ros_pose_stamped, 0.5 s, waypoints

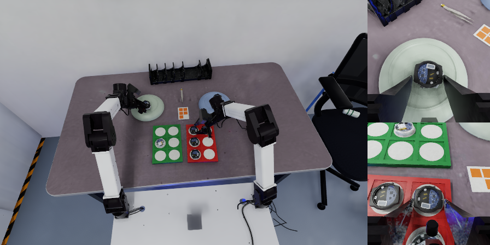R 380 -56 22, -2 70 -71, 100 2 -1, 49. L 536 227 64, 49 -47 -74, -69 -72 0, 49. Camera -169 34 919, 55 -2 -83, -6 -100 -1
right_pose: {position: {x: 0.3805, y: -0.0562, z: 0.0222}, orientation: {x: -0.650, y: -0.658, z: -0.265, w: 0.273}}
right_gripper: {position: 0.0489}
left_pose: {position: {x: 0.5359, y: 0.2271, z: 0.0639}, orientation: {x: 0.865, y: -0.345, z: 0.337, w: 0.137}}
left_gripper: {position: 0.0490}

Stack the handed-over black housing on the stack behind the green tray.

right_pose: {position: {x: 0.3794, y: -0.0566, z: 0.0214}, orientation: {x: -0.651, y: -0.658, z: -0.262, w: 0.273}}
right_gripper: {position: 0.0326}
left_pose: {position: {x: 0.5354, y: 0.2246, z: 0.0620}, orientation: {x: 0.864, y: -0.347, z: 0.339, w: 0.140}}
left_gripper: {position: 0.0607}
